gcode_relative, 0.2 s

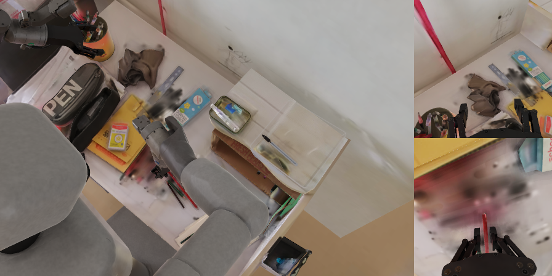R 294 88 11, 0 0 -100, 99 -10 0, 15. L 362 431 238, 74 -32 -59, -40 -92 -1, 72. Camera 123 -260 1218, 25 27 -93, 73 -68 0

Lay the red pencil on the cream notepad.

T1 G91 G1 X0.0 Y0.4 Z-2.5 A-0.1 B0.0 C-0.3 S10.2
